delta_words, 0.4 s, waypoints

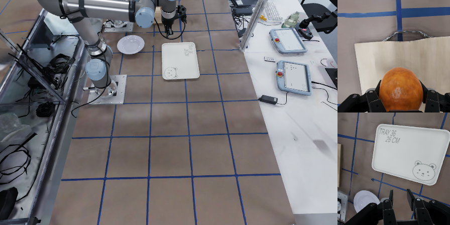R -24 709 929, -5 95 29, 27 30 -92, 28. L -67 941 1583, -1 100 -1, -2 -1 -100, 61. Camera 1003, -2 88 47, 100 2 0

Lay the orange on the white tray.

R left 81 down 65 away 34 tipaway 14 ccw 9 tipleft 8 close 1 L right 64 up 33 near 167 tipaway 0 close 40
